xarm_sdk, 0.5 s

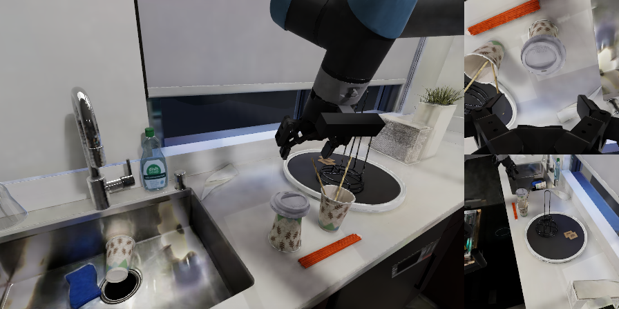R 477 239 264, 41 -11 -91, 26 97 0, 85. Camera 129 555 457, 84 -35 -41, -37 -93 3
arm.set_servo_cartesian([477.2, 238.7, 264.1, 180.0, 24.8, 164.9])
arm.set_gripper_position(846)

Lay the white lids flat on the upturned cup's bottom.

finish()
